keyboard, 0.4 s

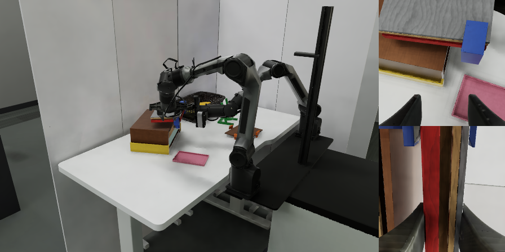R -34 475 1296, -99 9 14, -9 -99 -4, 26. L -78 444 1153, -2 81 59, 100 0 3, 37. Camera 636, 0 38 92, 100 -1 0

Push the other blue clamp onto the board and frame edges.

R> d1 f32 x26
